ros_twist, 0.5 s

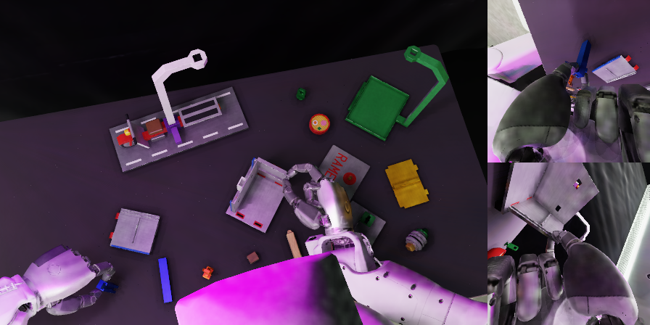R 416 -110 93, 69 65 -32, -68 73 0, 4, tips -43 -88 194, -42 -98 194, -28 -77 98, -6 -78 91, 12 -85 82. L 279 292 94, -12 -23 -97, 83 -56 3, 16, tips -44 85 193, -44 109 193, -26 79 99, -6 81 93, 13 87 83. Camera 172 34 1059, 29 -6 -96, -21 -98 0

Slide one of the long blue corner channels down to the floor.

right_twist: {linear: {x: 0.000, y: 0.000, z: 0.000}, angular: {x: 0.00, y: 0.00, z: 0.00}}
right_gripper: {position: 0.000}
right_thumb: {thumb_x: 0.000, thumb_y: 0.000, thumb_z: 0.000}
right_index: {index_x: 0.000, index_y: 0.000, index_z: 0.000}
right_middle: {middle_x: 0.000, middle_y: 0.000, middle_z: 0.000}
right_ring: {ring_x: 0.000, ring_y: 0.000, ring_z: 0.000}
right_little: {little_x: 0.000, little_y: 0.000, little_z: 0.000}
left_twist: {linear: {x: 0.085, y: -0.153, z: 0.089}, angular: {x: 0.00, y: 0.00, z: 0.00}}
left_gripper: {position: 0.002}
left_thumb: {thumb_x: 0.000, thumb_y: 0.000, thumb_z: 0.000}
left_index: {index_x: 0.000, index_y: 0.000, index_z: 0.000}
left_middle: {middle_x: 0.000, middle_y: 0.000, middle_z: 0.000}
left_ring: {ring_x: 0.000, ring_y: 0.000, ring_z: 0.000}
left_little: {little_x: 0.000, little_y: 0.000, little_z: 0.000}
